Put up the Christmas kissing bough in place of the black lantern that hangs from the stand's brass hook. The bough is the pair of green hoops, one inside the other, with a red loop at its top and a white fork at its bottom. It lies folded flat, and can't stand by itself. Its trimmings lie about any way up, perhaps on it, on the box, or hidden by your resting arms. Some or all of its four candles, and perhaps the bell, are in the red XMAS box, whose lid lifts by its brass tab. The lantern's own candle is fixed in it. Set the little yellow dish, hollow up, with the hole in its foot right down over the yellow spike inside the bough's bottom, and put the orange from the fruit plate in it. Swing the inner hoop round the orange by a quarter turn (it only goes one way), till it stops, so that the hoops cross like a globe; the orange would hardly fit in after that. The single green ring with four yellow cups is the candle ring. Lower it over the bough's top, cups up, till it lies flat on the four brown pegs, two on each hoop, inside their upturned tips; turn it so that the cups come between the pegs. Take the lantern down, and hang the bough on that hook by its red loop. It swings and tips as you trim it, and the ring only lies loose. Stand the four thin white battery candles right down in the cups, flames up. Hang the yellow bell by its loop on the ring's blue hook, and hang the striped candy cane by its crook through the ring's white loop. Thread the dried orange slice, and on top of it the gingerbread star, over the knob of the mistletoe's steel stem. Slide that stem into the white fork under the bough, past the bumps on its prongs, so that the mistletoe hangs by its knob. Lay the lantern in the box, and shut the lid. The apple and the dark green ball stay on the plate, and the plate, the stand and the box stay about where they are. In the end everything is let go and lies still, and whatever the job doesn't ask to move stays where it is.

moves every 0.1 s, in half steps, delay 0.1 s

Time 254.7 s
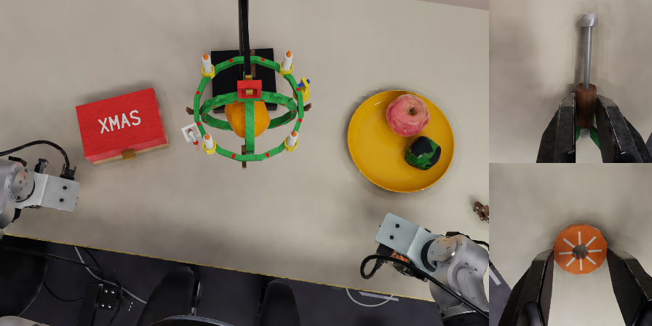C576 R568705262485598509548499587040e570645216 L410705285493600500484499401013e413644241

hold
hold
hold
hold
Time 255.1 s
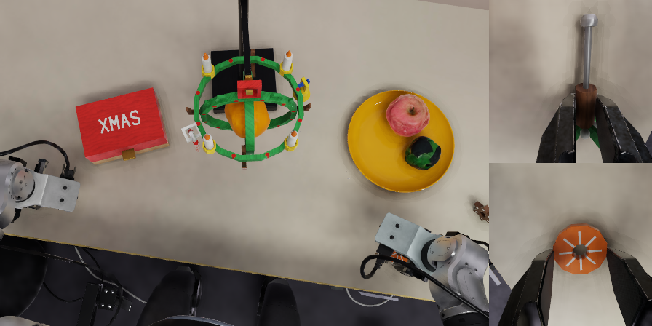C576 R568705262485598509548499587040e570644215 L410705285493600500484498401013e412643241

hold
R499502496
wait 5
R500502498
R496476499 L506476501502500498490
R494448499 L512450500501500496490
R474432513503494504490 L542454498501498482490
R461430530507492505490 L571472497502496469490
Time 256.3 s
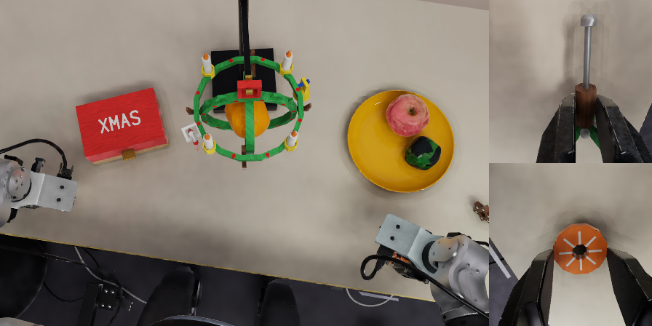C576 R567700262485598508548500588040e570643216 L412699284496600500485499401014e412641240

R466454525505494505490 L562490496503496473490
R465458521505494503490 L563492498503494475490
R455458523505492505490 L571492501505494471490
R459462522507492505490 L561494499501494475490
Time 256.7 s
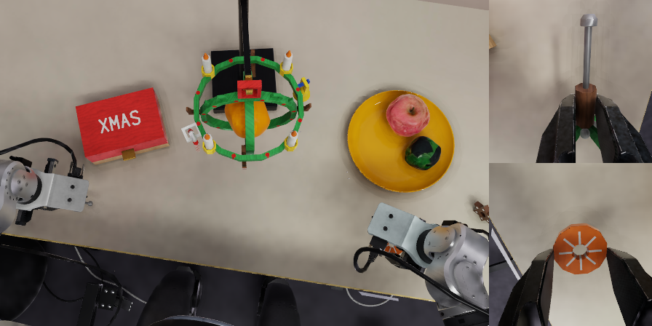C576 R558692267480597511543499590040e570641218 L425698283515599500488502401014e412639239

R461464518505492503490 L564494496501494473490
R457460518505490503490 L575492496502494469490
R463464517504490501490 L564492496503496473490
R467466510504490501490 L566492496503496471490
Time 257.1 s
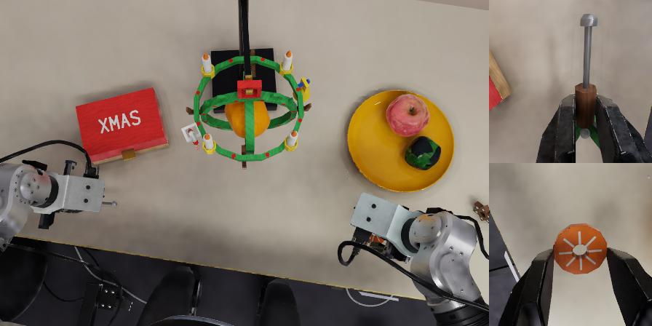C576 R551686270477597512538498592040e570641221 L435697282528596501491504400014e412640238

R467460510506486501490 L573492496504494469490
R472464511506488501490 L562494496503494473490
R474462511506488501490e497474515 L564492496501494473490
R474458511504486499490e497470515 L573492496502494469490
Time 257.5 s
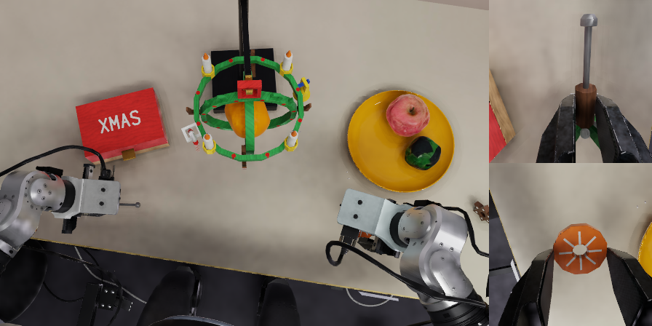C576 R546681272475596513531495595040e570639224 L446696281543590504495506400014e412642238

R476466504502488502490 L562492496501496473490
R476470501500486500490 L564492494501496473490
R472464501500484500490 L572492494503496471490
R479466506504486499490 L562494492501496475490
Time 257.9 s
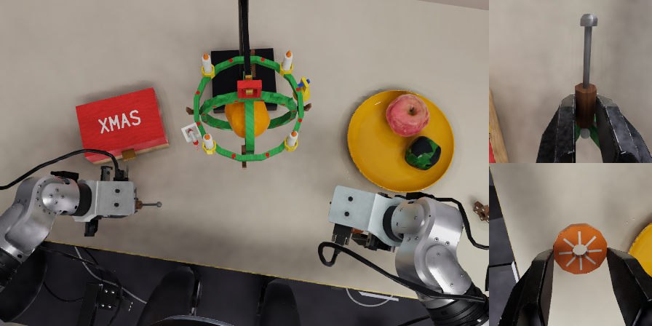C576 R541675273473595512522494597040e569636227 L458695280558581506499508400014e412647238

R476472504501488494490 L564494492501496473490
R468470502499488492490e487470529 L572492493500494469490
R472472503499490492490e488466525 L564494492501496473490
R468484492490492492490 L563494490501496473490
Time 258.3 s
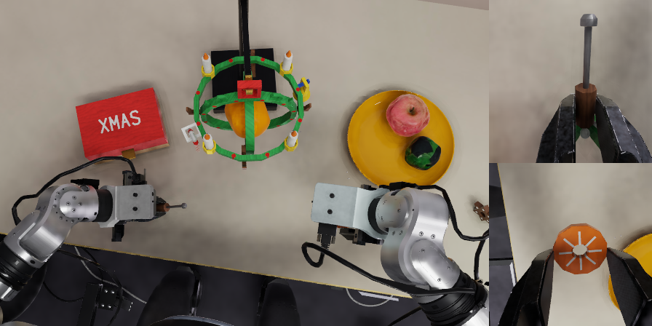C576 R535669274476596510513493599040e566632233 L470694279571570509505508400014e414654238

R455490490488492488490 L571494491503496471490
R460488493492494489490 L564492492501498475490
R479504498494500489490 L563492490501498475490
R486518499494502491490e485484519 L571492489500496469490
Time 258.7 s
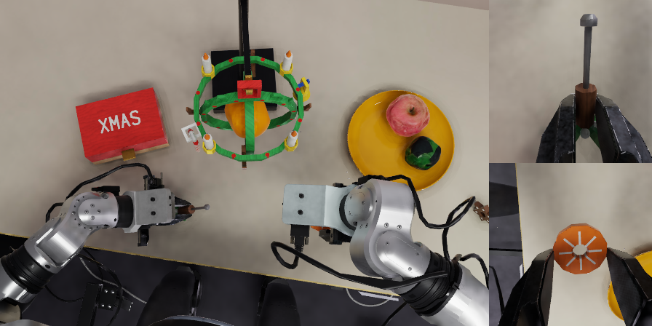C576 R528669272481598503508498600040e563629239 L481694278581558512509508401014e416661238

R486514501499498494490e488480512 L563492488501498473490
R494506499 L563492490503498475490
L573490490505498471490
R500494502 L565490490503498473490
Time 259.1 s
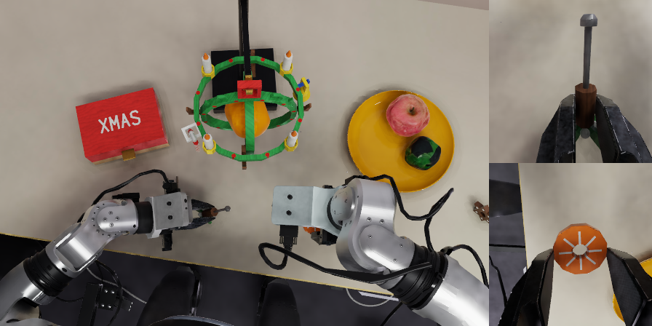C576 R527672272483598501508501600040e562628240 L491693277588545514513506401014e420667238

R501492504 L563492490503498475490
R501492504e497480494 L571492489503498471490
R501494504e497478494 L563490490503498475490
L563492490505498475490
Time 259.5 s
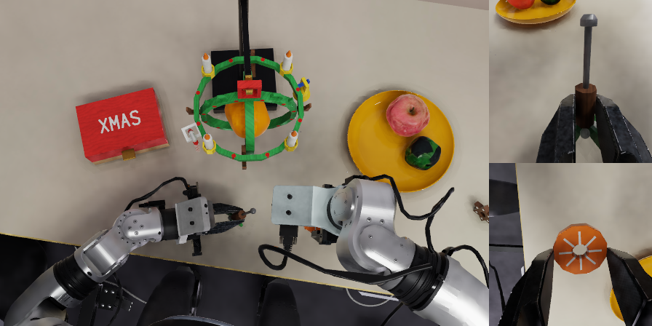C576 R527670272483598503507498600040e562627240 L502692276594531517516504401014e427674237

L573490488505498471490
L565488488505500473490
L563490486503498475490
L564488486505498473490
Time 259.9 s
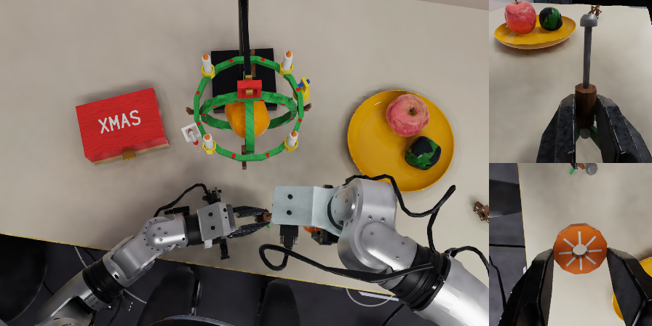C576 R527671272483598502508499600040e562626240 L514691276597515521521502402014e436681235

L568486483505500471490
L554488486506500477490
Re497486496 L546488485505502481490
Re497486496 L542486484503502483490
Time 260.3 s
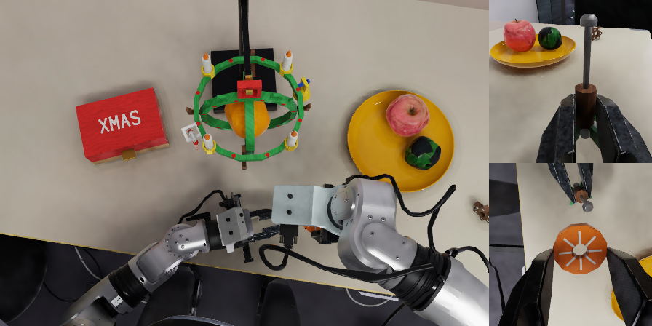C576 R527670273483598503508498600040e562625240 L521691275597504523523501403014e442683234

L536486485503502485490
R501504496 L532486486504502487490
L530484486504504487490
L530484484504504487490
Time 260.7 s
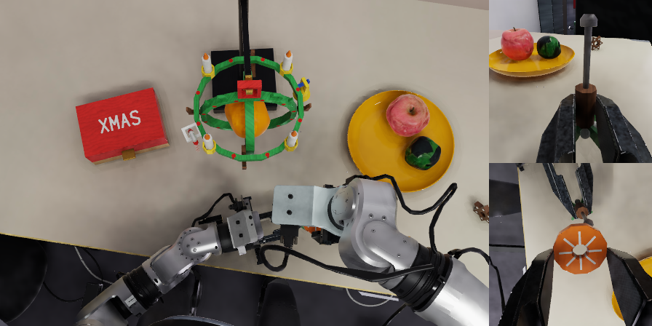C576 R527671272483598502508500600040e561624239 L525691275597499524524500403014e446685234

L530484484504504487490
L528484485504502489490
L521484484504504491490
L517484484503504493490
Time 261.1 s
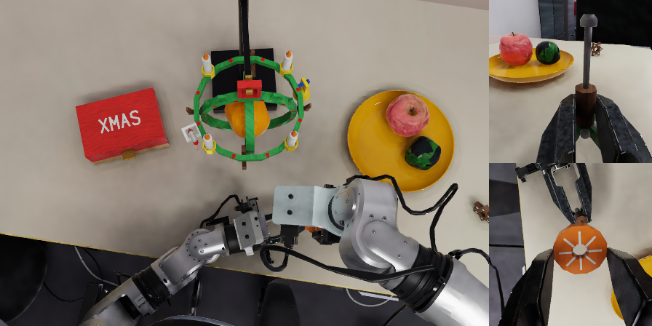C576 R527671272483598502508499600040e561624239 L528691275597495525525499403014e449685234

L513484485503504493490
L513482485503506493490
L513482485503506493490
L513482485503506493490
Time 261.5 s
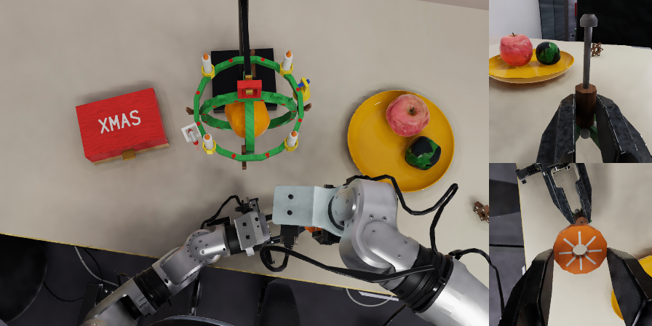C576 R527671272483598502508499600040e561624239 L528691275597494525525499403014e449685234

L510486488
L507490493
L503494495
L502498498
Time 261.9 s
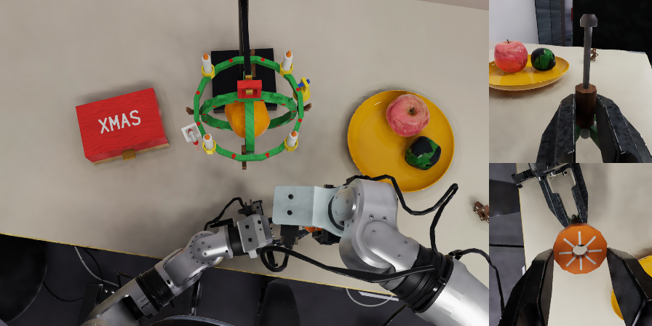C576 R527671272483598502508499600040e561624239 L529689273597492523523500403014e449685234

hold
hold
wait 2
R502506502
R502510502502498498490
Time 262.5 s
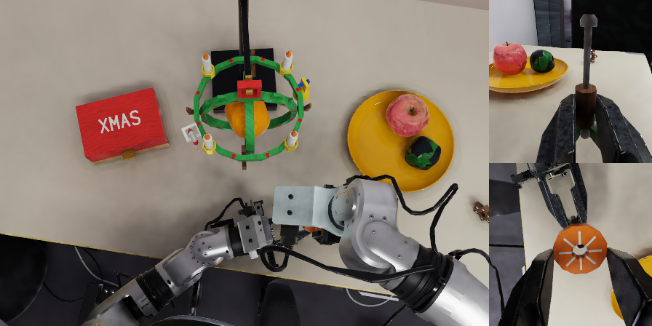C576 R527671272483598503508499600040e562624239 L529689273597492523523500403014e450685234

R502516502
R502516500
R502518502
R500518500
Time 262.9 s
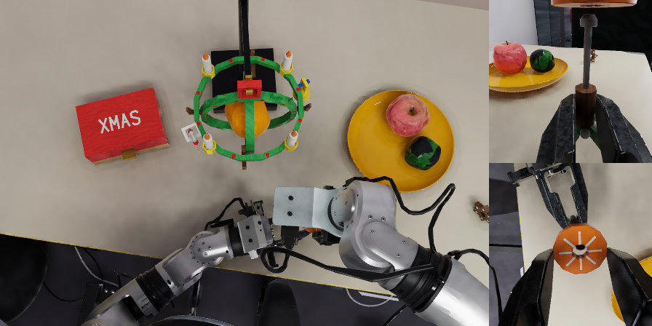C576 R527673272483599503508498600040e562625239 L529689273597492523523500403014e450685234

R500520500
R498522500
R498526500
R498526500
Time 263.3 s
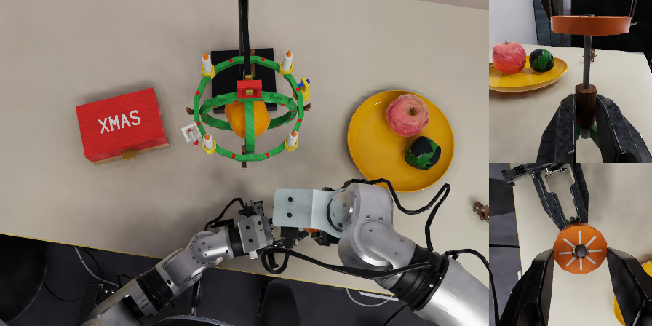C576 R528677272483599503508498600040e562627239 L529689273597492523523500403014e450685234

R500524500
R500514500
R500514500
R498516500
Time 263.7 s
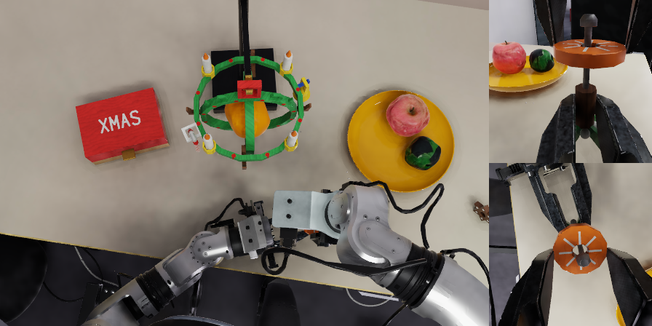C576 R528680272483599503508499600040e562628240 L529689273597492523523500403014e450685234

R498520500
R498518500
R500512500
R500506500
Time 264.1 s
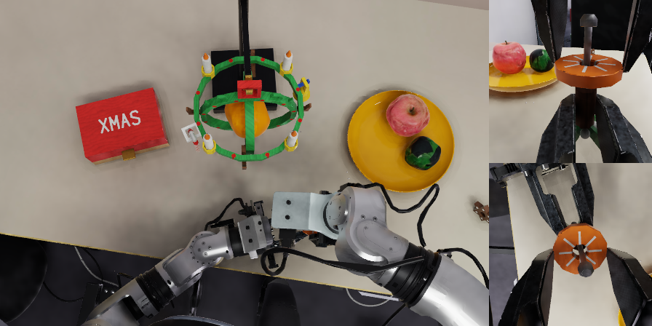C576 R528682272483599503508499600040e562629240 L529689273597492523523500403014e450685234

hold
hold
R500502500500498500514
R498502500500498500514
R498500500498500500512
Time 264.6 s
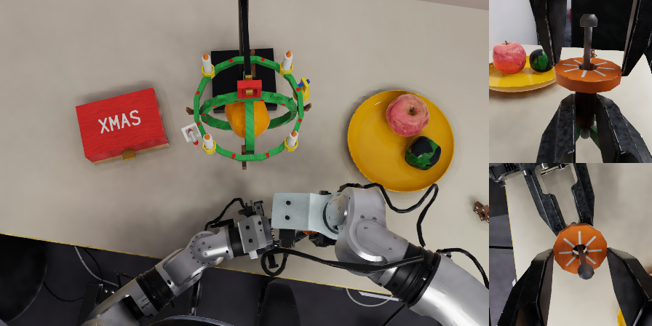C576 R527682272483599503507498600050e562630240 L529689273597492523523500403014e450685234

hold
hold
hold
hold
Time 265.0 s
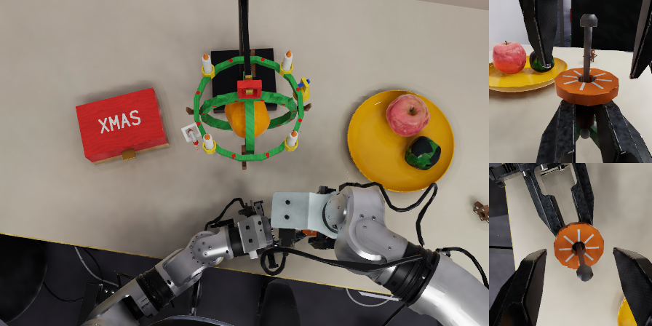C576 R528682272483599502508499600052e563629238 L529689273597492523523500403014e450685234

R526494499
R552490496
R568496503501494496508
R567506508500488492508
R570522513499482484505
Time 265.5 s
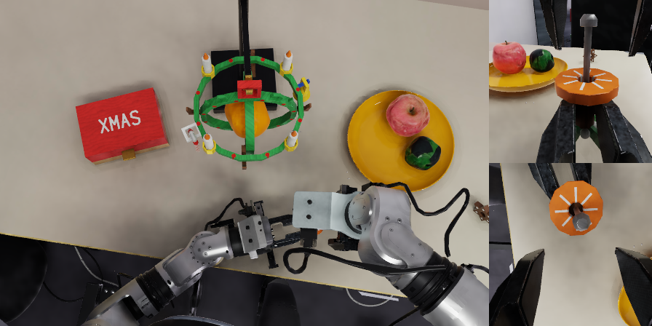C576 R539682273486599502504499600059e565629235 L529689273597492523523500403014e450685234

R575528518498480480500
R558524516499484482500
R562522517499484482500
R566526516498482480500
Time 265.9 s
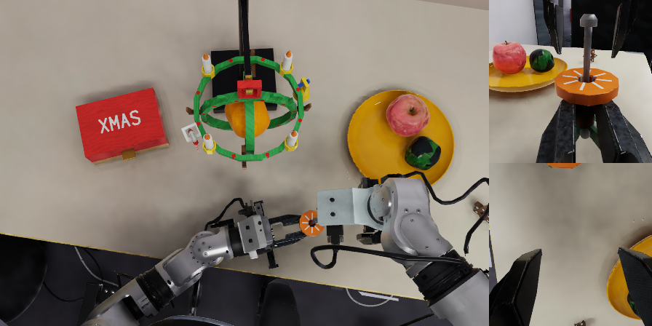C576 R550687276497600501494499600059e566630234 L529689273597492523523500403014e450685234

R551520513499488484500
R552516508501488484500
R561516509501486482500
R571518511502484477500
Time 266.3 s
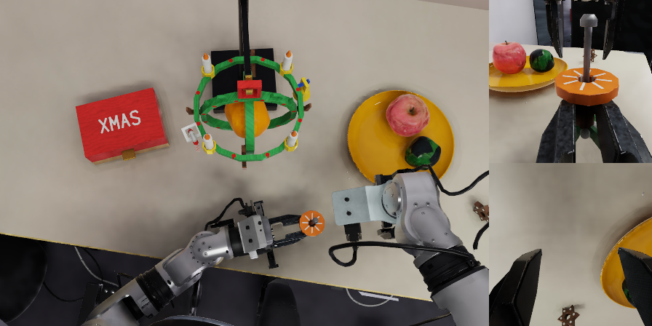C576 R560690278508600500486501599059e566631234 L529689273597492523523500403014e450685234

R573516511502486477500
R567512508504484479500
R564510504504486479500
R564508502505486481500
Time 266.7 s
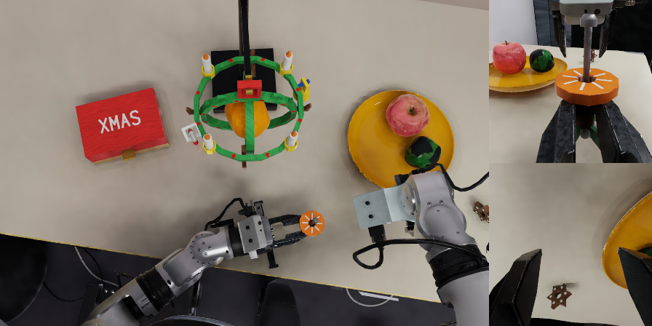C576 R570692279519598503478501598059e566632234 L529689273597492523523500403014e450685234

R567506500506486480500
R573504496506484480500
R572506494506484480500
R576506494508482480500
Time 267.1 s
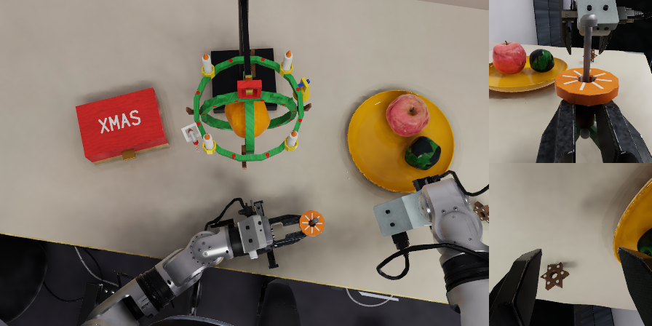C576 R583693279531594511468500595059e567632232 L529689273597492523523500403014e450685234

R572504493506484480500
R560502493505486485500
R550502493504490487500
R545500489504492489500
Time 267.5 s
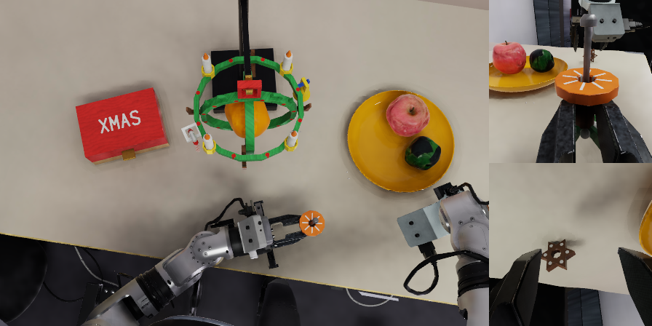C576 R592694279538591517460500592059e568633230 L529689273597492523523500403014e450685234

R539500491504494489500
R533500490502496491500
R527502491503496493500
R525500491501498496500
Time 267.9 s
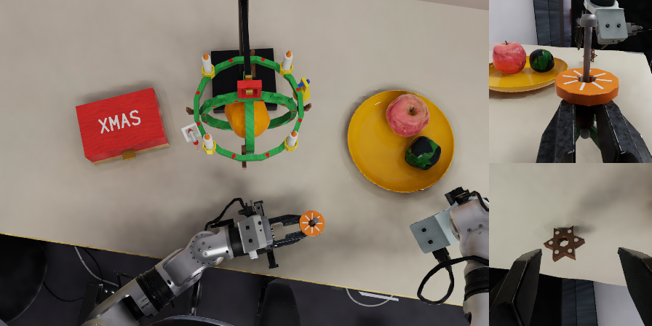C576 R597694278542589520456500590059e568633229 L529689273597492523523500403014e450685234

R525500491501498496500
R525500491501498496500
R521502492501498496500
R517500491
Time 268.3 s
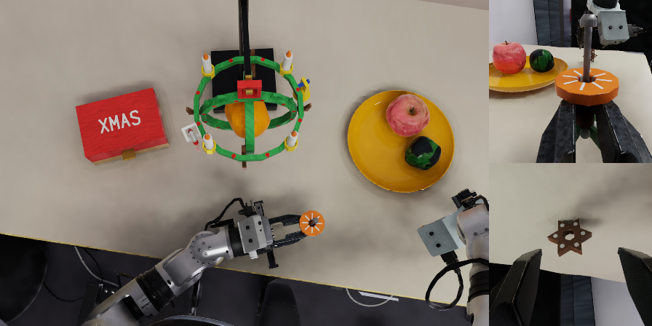C576 R600694278543587523454500589059e568633229 L529689273597492523523500403014e450685234

R513500492
R509500492
R507500493
R505502493
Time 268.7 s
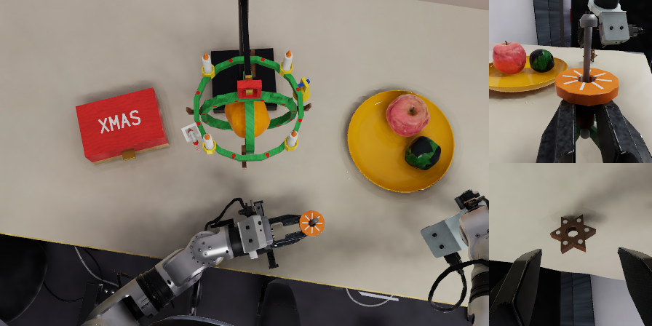C576 R600694278544587523454500589059e568633229 L529689273597492523523500403014e450685234

R505502493
R505500495
hold
hold
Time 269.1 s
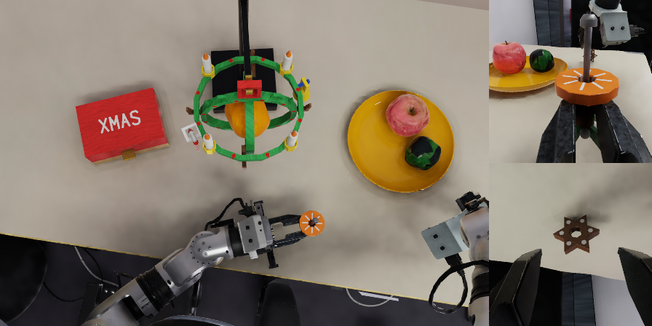C576 R601694277544587522455500589059e568633229 L529689273597492523523500403014e450685234

hold
hold
R509516504503490493500
R516526507506482489500
R520528508508480486500
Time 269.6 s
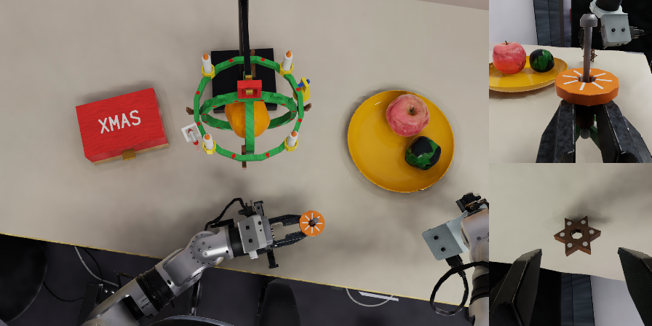C576 R602696277545586525451500587059e568634229 L529689273597492523523500403014e450685234

R515522513506484491500
R512520512505488493500
R512516510503492493500
R511514506501494496500
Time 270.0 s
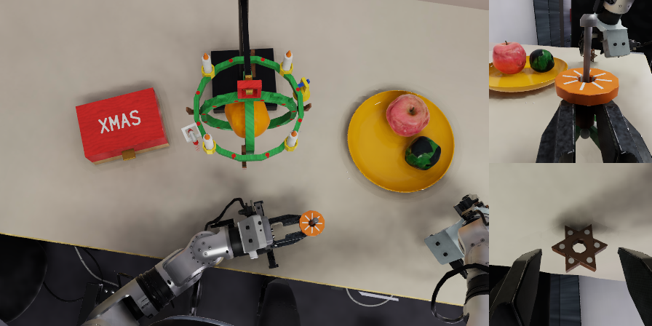C576 R605701279547583532444500583059e568637230 L529689273597492523523500403014e450685234

R510512508
R511514504
R509516504
R507510503
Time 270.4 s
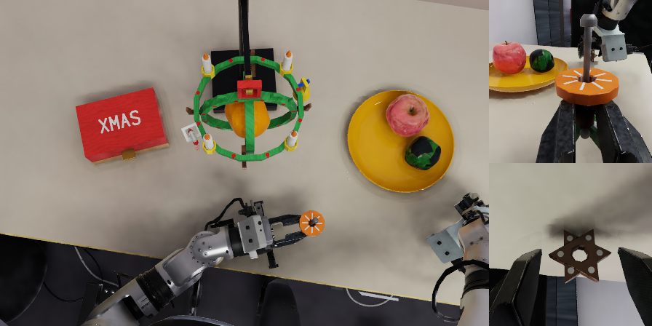C576 R606703280547582533443499582059e568639231 L529689273597492523523500403014e450685234

R503506504500500498460
R502502500500500498460
R500502500500500498460
R498502500498500500460
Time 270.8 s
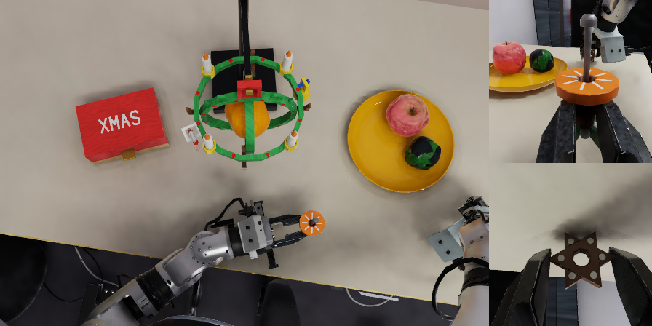C576 R607703280547582533443499582045e567640232 L529689273597492523523500403014e450685234

R500502498498500500460
R500502498498500500460
hold
hold
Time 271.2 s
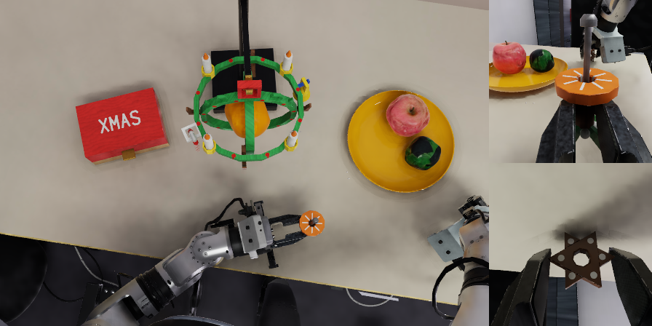C576 R607703280547582533443500582045e567639232 L529689273597492523523500403014e448685233

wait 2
R494476501 L475498499500494500490
R493448503 L453496497500490500490
R474444511498500509490 L442494497500490500490
R458456516493502516490 L449490498502490500490
R441472521490504524490 L453492499500490498490
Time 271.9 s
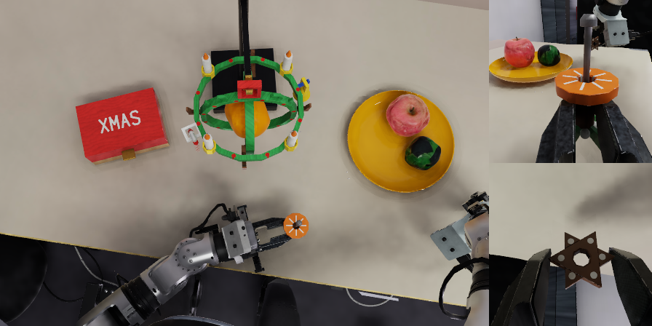C576 R602694282543586529443500582045e567634232 L520689272596493529529500404014e442684229

R433478523493506526490 L455492500500492498490
R427482524495508527490 L455492500500492498490
R425482524495508527490 L455494500500492498490
R419484523495508529490 L457496498500492498490
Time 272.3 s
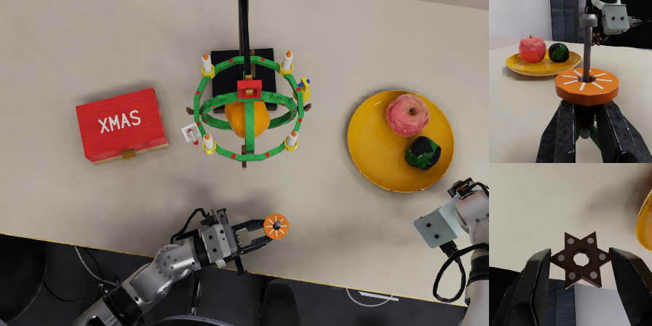C576 R592692284532592523446498584045e566633234 L513689271594493533533500406014e438683225

R417484522496510531490 L457496500502492498490
R414482520498510531490 L455498498502492498490
R408482521498510533490 L453500499500492498490
R438486516500508522490 L467500500
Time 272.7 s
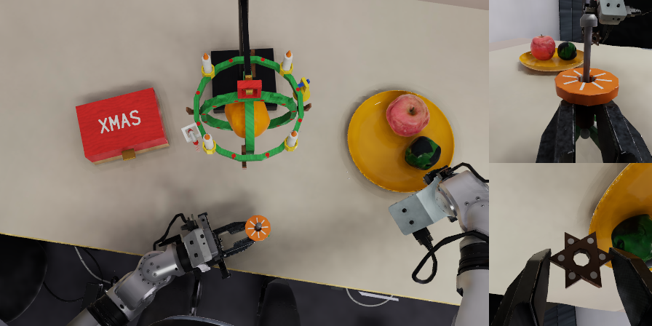C576 R576690287516597517452493588045e565632236 L505689271592492538538500407014e434681221

R436486514501508524490 L482498501
R425484514499508527490 L494498501
R436484516501506524490 L496500501
R433484513501506526490e499508504 L496502501
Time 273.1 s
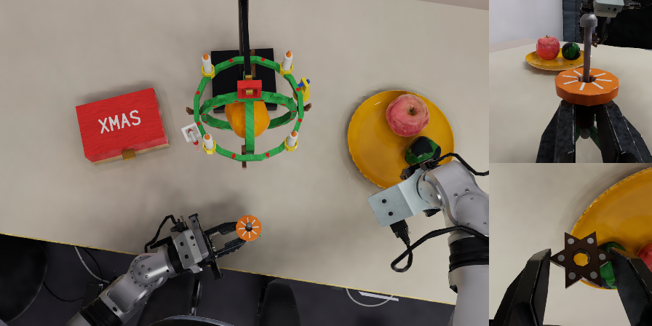C576 R567690287505599514457490589045e564632237 L504688271592492538538500408014e433680221

R425480510500508531490 L496502501
R435482510501506524490 L496504501
R430476509499506527490
R423474504496506531490
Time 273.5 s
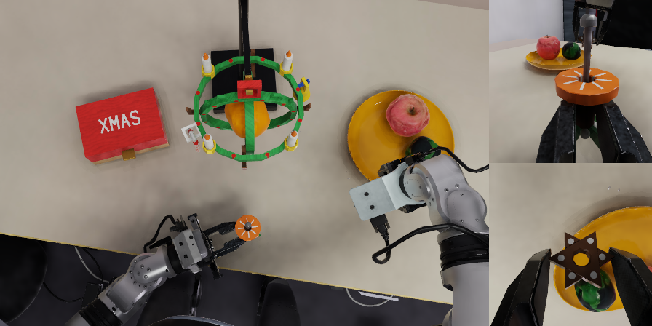C576 R558688287493599510462488592045e564633238 L504688271592492538538500408014e432680220

R434476504497504529490
R431472501496504531490
R424466496494506534490
R438470497495504527490
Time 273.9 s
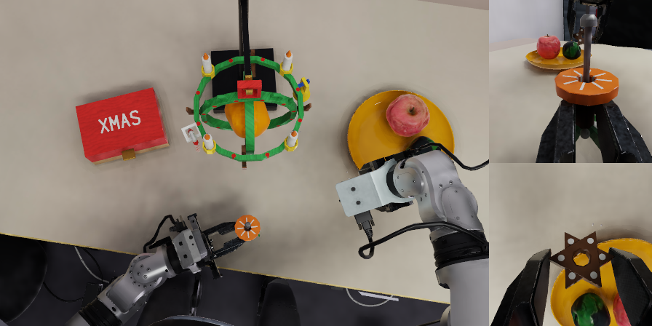C576 R547685286476597506468486594045e564633238 L503689271592492538538499408014e432680220

R436466494493504530490
R431460489490504534490
R441464491493504528490
R441462487491504528490
